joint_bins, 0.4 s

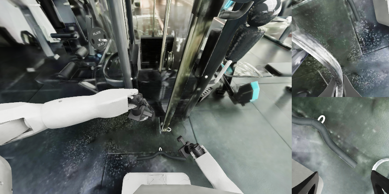R joints 21 -23 14 97 12 -50 27, 341 -222 304, 25 16 -95, 57 -82 1, 71. L joints 71 51 -93 -116 -9 45 76, 447 123 638, -1 1 -100, -93 36 1, 9. Torso joints -564. Base. Camera 158 63 1213, 63 1 -78, 0 -100 -2

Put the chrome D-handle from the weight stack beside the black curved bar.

128 128 128 128 128 128 128 205 85 142 132 131 112 120 102 0 128 128 128 128
